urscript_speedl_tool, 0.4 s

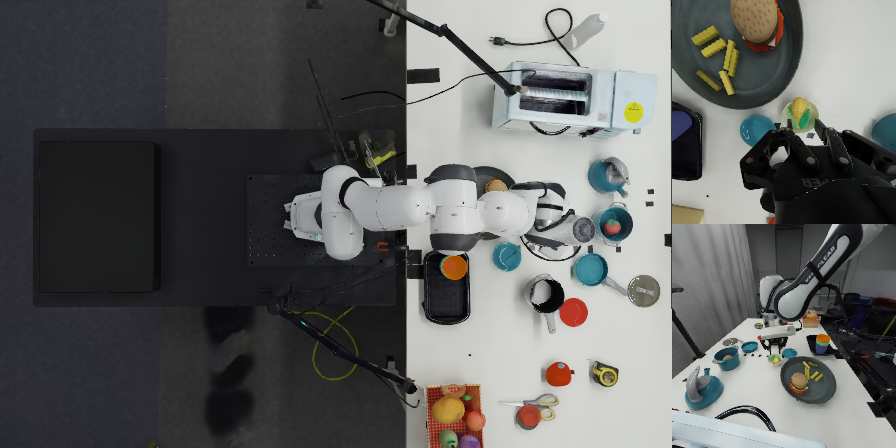R 702 1908 3, 0 100 -1, 95 0 30, 45. Camera 1992, 2 100 1, 100 -2 0

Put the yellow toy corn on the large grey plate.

speedl(in_tool([0.000, 0.001, -0.001, 0.00, 0.00, 0.00]), a=5)
rq_move(126)
